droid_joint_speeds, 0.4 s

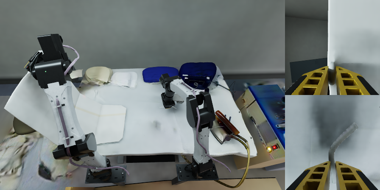R joints 17 123 96 -63 0 99, 391 -119 41, -1 0 -100, -99 -14 1, 6. L joints 15 96 133 -72 -50 55, 308 455 480, 31 88 -36, 0 -38 -92, 8. Camera -100 45 887, 56 -1 -83, -2 -100 -1

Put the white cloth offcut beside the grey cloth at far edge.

[0.00, 0.12, 0.19, 0.01, -0.01, -0.16, 0.99, 0.00, 0.00, 0.00, 0.00, 0.00, 0.00, 1.00]
